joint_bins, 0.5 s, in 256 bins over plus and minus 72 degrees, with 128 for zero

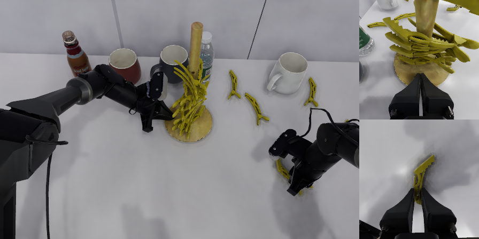R joints 1 92 -46 0 46 -47, 259 -290 18, 0 0 -100, 75 -66 0, 13. L joints -17 131 -94 -54 54 105, 431 29 20, 2 -72 -70, -100 -1 -2, 0. Camera 1 4 695, 53 0 -85, 2 -100 2

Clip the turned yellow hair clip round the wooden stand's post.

128 126 126 128 132 128 88 128 128 128 128 128 128 0
